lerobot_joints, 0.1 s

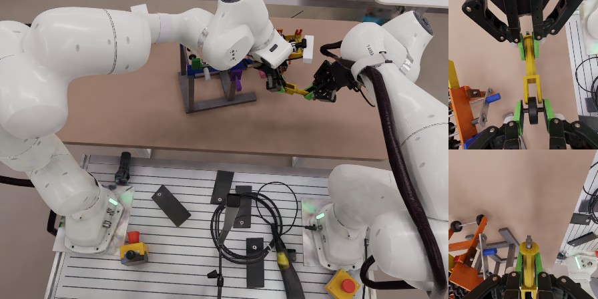R joints -8 -48 13 -159 42 109 78, 304 -257 179, 0 50 -86, -100 1 1, 14. L joints -45 1 -13 -116 -17 138 44, 307 -162 211, -1 -42 -91, -100 2 0, 28. Camera -258 -27 1010, 40 1 -92, 6 -100 1
{"right_j1.pos": -7.6, "right_j2.pos": -47.8, "right_j3.pos": 13.0, "right_j4.pos": -158.6, "right_j5.pos": 42.1, "right_j6.pos": 108.9, "right_j7.pos": 77.8, "right_grip.pos": 17, "left_j1.pos": -44.9, "left_j2.pos": 1.1, "left_j3.pos": -12.9, "left_j4.pos": -115.7, "left_j5.pos": -17.4, "left_j6.pos": 138.3, "left_j7.pos": 44.0, "left_grip.pos": 33}

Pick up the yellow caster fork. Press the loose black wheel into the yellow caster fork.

{"right_j1.pos": -7.2, "right_j2.pos": -47.7, "right_j3.pos": 13.8, "right_j4.pos": -158.2, "right_j5.pos": 42.7, "right_j6.pos": 109.1, "right_j7.pos": 78.5, "right_grip.pos": 1, "left_j1.pos": -44.9, "left_j2.pos": 1.1, "left_j3.pos": -12.9, "left_j4.pos": -115.7, "left_j5.pos": -17.4, "left_j6.pos": 138.3, "left_j7.pos": 44.0, "left_grip.pos": 0}
